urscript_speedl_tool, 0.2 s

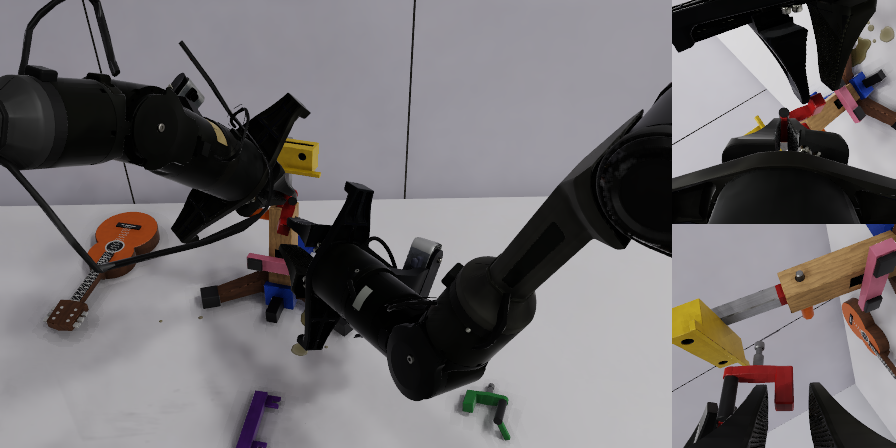R -39 454 545, -54 17 82, -29 88 -38, 22. L -57 407 566, 43 69 58, -66 68 -32, 5. Camera 618, 0 62 78, 100 0 0

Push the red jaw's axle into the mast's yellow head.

speedl(in_tool([0.121, -0.051, 0.009, -0.22, 0.47, -0.18]), a=5) # right
rq_move(199) # right
speedl(in_tool([0.002, -0.002, 0.000, 0.01, 0.00, -0.03]), a=5) # left
rq_move(255) # left
